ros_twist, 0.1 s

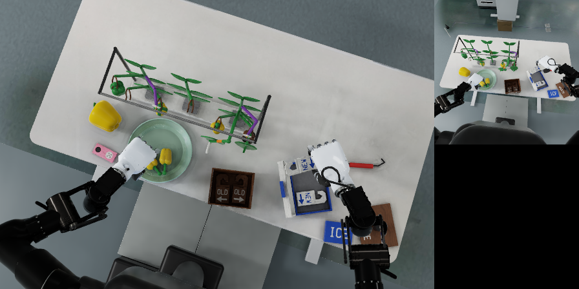R 497 -212 160, -6 41 -91, 81 55 20, 41, tips -27 112 188, -31 175 207, -38 125 157, -59 130 148, -79 136 140. L 342 234 62, -5 -17 -98, 97 -26 0, 50, tips 9 107 197, 10 190 202, 23 127 151, 45 133 146, 66 138 140. Camera 279 -9 1560, 12 5 -99, 35 -94 0

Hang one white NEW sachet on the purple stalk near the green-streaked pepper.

right_twist: {linear: {x: -0.067, y: 0.120, z: 0.073}, angular: {x: 0.15, y: -0.18, z: 0.32}}
right_gripper: {position: 0.026}
right_thumb: {thumb_x: 0.000, thumb_y: 0.000, thumb_z: 0.000}
right_index: {index_x: 0.000, index_y: 0.000, index_z: 0.000}
right_middle: {middle_x: 0.000, middle_y: 0.000, middle_z: 0.000}
right_ring: {ring_x: 0.000, ring_y: 0.000, ring_z: 0.000}
right_little: {little_x: 0.000, little_y: 0.000, little_z: 0.000}
left_twist: {linear: {x: 0.000, y: 0.000, z: 0.000}, angular: {x: 0.00, y: 0.00, z: 0.00}}
left_gripper: {position: 0.055}
left_thumb: {thumb_x: 0.000, thumb_y: 0.000, thumb_z: 0.000}
left_index: {index_x: 0.000, index_y: 0.000, index_z: 0.000}
left_middle: {middle_x: 0.000, middle_y: 0.000, middle_z: 0.000}
left_ring: {ring_x: 0.000, ring_y: 0.000, ring_z: 0.000}
left_little: {little_x: 0.000, little_y: 0.000, little_z: 0.000}
